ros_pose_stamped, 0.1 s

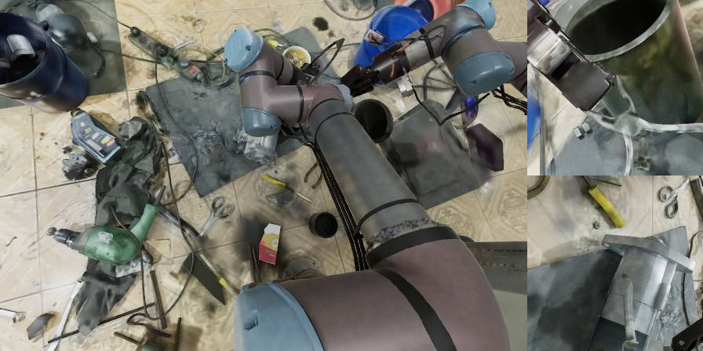R 521 21 244, -1 71 -71, 0 71 71, 36. L 555 74 203, 0 -70 -71, -68 52 -52, 10. Camera 246 367 781, 17 -16 -97, -25 -96 11
right_pose: {position: {x: 0.5206, y: 0.0212, z: 0.2440}, orientation: {x: 0.001, y: -0.924, z: -0.382, w: 0.006}}
right_gripper: {position: 0.0362}
left_pose: {position: {x: 0.5555, y: 0.0741, z: 0.2032}, orientation: {x: 0.341, y: -0.860, z: 0.354, w: 0.138}}
left_gripper: {position: 0.0098}

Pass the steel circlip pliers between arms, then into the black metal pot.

right_pose: {position: {x: 0.5173, y: 0.0422, z: 0.2226}, orientation: {x: 0.002, y: -0.924, z: -0.382, w: 0.005}}
right_gripper: {position: 0.0357}
left_gripper: {position: 0.0001}
